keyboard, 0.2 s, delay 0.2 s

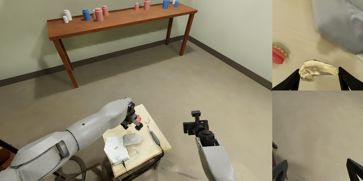R 346 743 428, 9 62 78, 99 -16 1, 89. L -53 797 445, -2 100 -1, -66 -2 -75, 59. Base. Camera 859, 0 72 69, 100 0 0

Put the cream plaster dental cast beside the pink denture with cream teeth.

L> d1 f15 w9 l1 x15
